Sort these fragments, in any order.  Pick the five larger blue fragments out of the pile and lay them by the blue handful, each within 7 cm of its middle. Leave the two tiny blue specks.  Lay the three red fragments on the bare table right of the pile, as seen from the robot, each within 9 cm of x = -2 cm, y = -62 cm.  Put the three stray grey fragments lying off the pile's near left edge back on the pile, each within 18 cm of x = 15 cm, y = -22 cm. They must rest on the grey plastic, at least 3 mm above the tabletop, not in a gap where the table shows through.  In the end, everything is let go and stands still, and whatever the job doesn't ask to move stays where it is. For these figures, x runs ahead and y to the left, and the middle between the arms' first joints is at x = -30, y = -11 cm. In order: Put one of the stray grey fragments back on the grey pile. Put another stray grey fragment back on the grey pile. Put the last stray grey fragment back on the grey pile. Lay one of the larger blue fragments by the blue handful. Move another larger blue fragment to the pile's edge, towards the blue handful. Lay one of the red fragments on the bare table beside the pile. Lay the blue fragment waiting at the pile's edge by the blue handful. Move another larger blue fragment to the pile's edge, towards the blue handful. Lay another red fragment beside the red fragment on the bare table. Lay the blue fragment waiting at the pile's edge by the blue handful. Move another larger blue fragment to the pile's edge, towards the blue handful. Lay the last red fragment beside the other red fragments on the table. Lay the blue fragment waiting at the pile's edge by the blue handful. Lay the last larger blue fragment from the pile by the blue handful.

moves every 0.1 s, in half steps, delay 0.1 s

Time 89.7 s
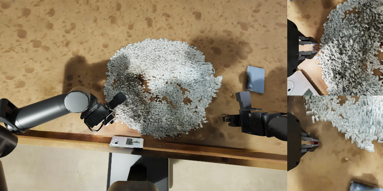C579 R612689256499599510600500506012e626578193 L460691258502600501568500427022e392608238

L498502499500500500479
L500502500501500498479
L500502497500500500489
L500502497498500499491
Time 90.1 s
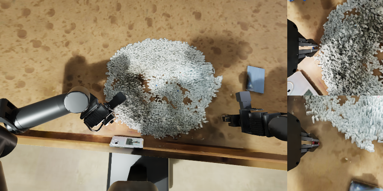C579 R613689256499599510600500506012e626578193 L460691259502600502568500426010e392608238

L500502497498500499491
L500502497500500500491
hold
hold
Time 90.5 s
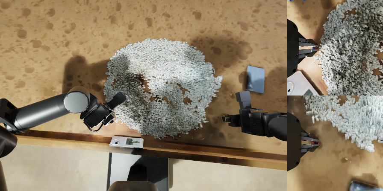C579 R613689256499599510600500506012e626578193 L460691259502600502568500426010e392608238

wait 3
R500500500500500500514 L497488500500496500491
R500500500500500500507 L494472501500492500491
R496486505 L467466522501484498491
R492474507499496502500 L441466542504478498491
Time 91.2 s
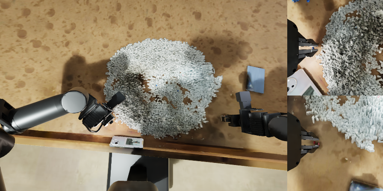C579 R612688255499600510600500506020e626578193 L459688258502600501571499429010e390606237

R465470531499492502511 L414476559507470498491
R442474551500490500511 L405484565507468498491
R414482569502486504507 L395492567506466499491
R407488574500486503500 L396496566504466498491
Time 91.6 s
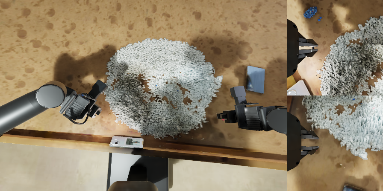C579 R604684261499600508599500512028e625582198 L442684269503600505583500445010e381600231

R399490578500484503500 L404500559504468498491
R398492580499484504500 L414504554506472499491e483494476
R401494579499486504500 L435512540504478498491e491504483
R399494578500486503500 L452520528501482498491
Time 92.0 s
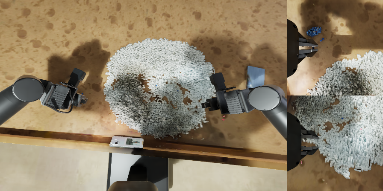C579 R584683275497600505597502523029e618593213 L424685281504600508593500463010e376597226

R400496574500484503500 L475524516500488500491
R400498574499484504500 L491522508503492500491
R411500567499486502500 L502512501
R419500560499488502500
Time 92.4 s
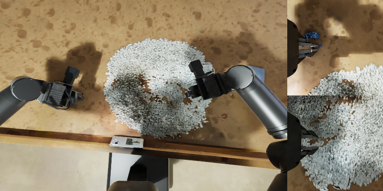C579 R564683289494600504594504533029e605600230 L419689283503599510596500471010e375598225

R435504546499490502500
R448508536499492502500
R472514516
R489516501500496500500e495488509
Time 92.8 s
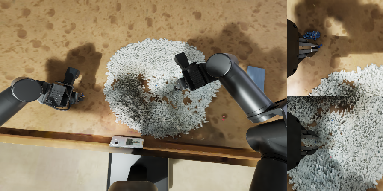C579 R552685297493600502592506540029e594602240 L419690283503599510596500471010e375598224

R500512497e505486504
R507500501
R505496504
R503496502
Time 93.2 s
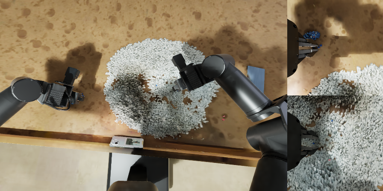C579 R551687297493600502591506541029e593601241 L419690283503599510596500471010e375598224

R500498503
R500498503
R500498503
R502498504
R502496504
R502498501
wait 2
R501502498500500500491
R504506495500500500491
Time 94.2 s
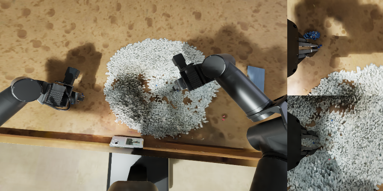C579 R551687297493600502591506541028e594601241 L419690283503599510596500471010e375598224

R505508494500500500494
R505510491
R503508493e507488501
R503508493e506486502
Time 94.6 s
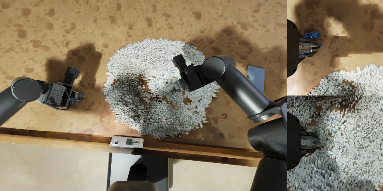C579 R551689296493600502591506541021e594601241 L419690283503599510596500471010e375598224

R507502498
R504504498
R501504498
R502506497
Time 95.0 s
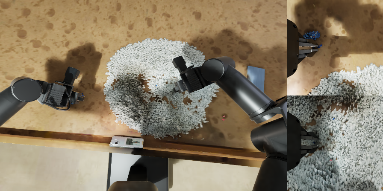C579 R552690295493600502591506541021e595599241 L419690283503599510596500471010e375598224

R500500500
hold
hold
hold
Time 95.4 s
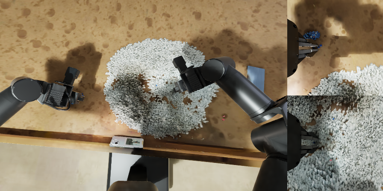C579 R552690295493600502591506541021e595599241 L419690283503599510596500471010e375598224

hold
R500502500
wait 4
R500502500499500504500
R500504500497500510500
R500502500498500506479
R500502500499500502479
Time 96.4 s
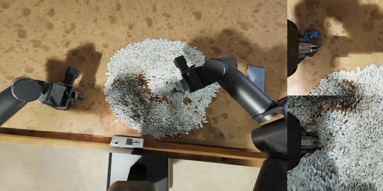C579 R552690296489599501591509541015e595599241 L419690283503599510596500471010e375598224

R497502498499500502490
hold
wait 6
R497486498502498501496 L500500500500500500514
R494470498503496500496 L500500500500500500509
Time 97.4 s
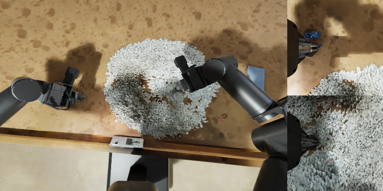C579 R552690295488599501591510541005e596599241 L419690283503599510596500471011e375598224

R469458491504492501496 L500480500500500500506
R438454484507488503496 L500462500
R408466470510486503496 L481434495503500500512
R393478464510486503496 L465414483503500500512
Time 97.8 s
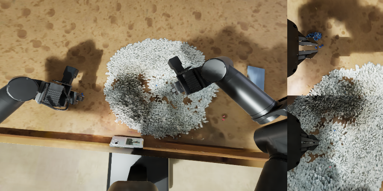C579 R542683292488599503588509547005e596599240 L419684282504599509596499471019e374596223

R385488454507482503496 L432434466504498501509
R385492454507482503496 L412464450
R384496456507482503496 L414486444502498501500
R384496456507482503496 L431494452
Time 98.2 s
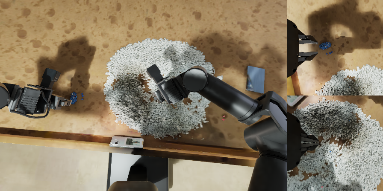C579 R519680283485599508582507557005e590603242 L406673275505599512596499471029e366585212

R383496455509484505496 L453500465
R384498453509484505496 L466500475
R385500452507482503496 L486502486
R384500456507482503496e420540508 L495504493
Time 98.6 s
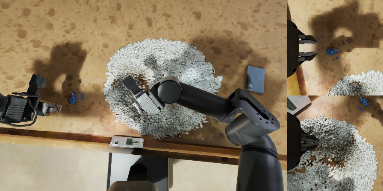C579 R495680274482598513575505566005e578609246 L397672269504599513596500471029e363579204

R384502456507484503496e413540503 L501504496
R384506453507486503496 L501504496
R394508459507486503496 L501504496
R406510464507486503496 L501504496
